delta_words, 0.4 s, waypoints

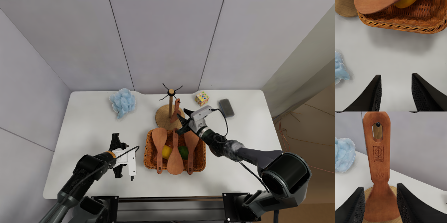R 75 716 358, -57 31 76, 80 0 60, 35. L -163 715 183, 21 88 44, 8 43 -90, 35. Camera 915, 1 89 46, 100 -1 0

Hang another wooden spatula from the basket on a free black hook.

R right 99 up 2 near 84 tipnear 5 ccw 5 tipright 28 close 1 L right 39 down 15 near 8 cw 28 tipleft 15 close 1
